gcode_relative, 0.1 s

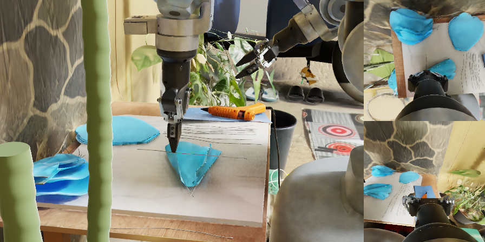R 302 -226 113, 81 9 -58, 14 -99 4, 103. L 356 183 67, 3 0 -100, -2 -100 0, 1. Camera 130 1038 439, 22 -91 -34, -97 -24 0

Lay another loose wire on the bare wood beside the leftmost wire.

T2 G91 G1 X0.1 Y12.8 Z-4.2 A-0.3 B-0.3 C0.3 S0.0
